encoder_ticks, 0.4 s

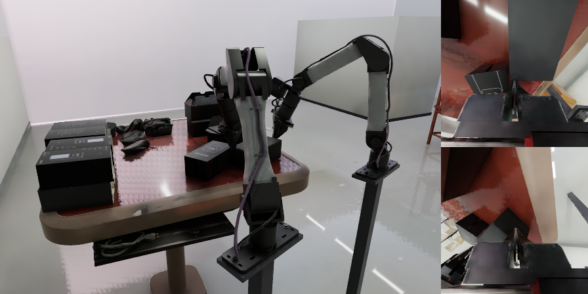R joints 20 97 65 -34 -1 66, 341 -147 65, 37 15 -92, -64 -67 -37, 0. L joints -31 118 98 -55 19 49, 358 56 84, 4 -42 -91, -99 -12 1, 0. Camera -371 769 469, 70 -62 -36, -67 -74 -1
2278,3156,2782,1665,2039,2796,0,1691,3386,3168,1422,2268,2605,0

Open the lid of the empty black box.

2278,3156,2782,1661,2042,2795,0,1682,3392,3195,1400,2263,2602,0
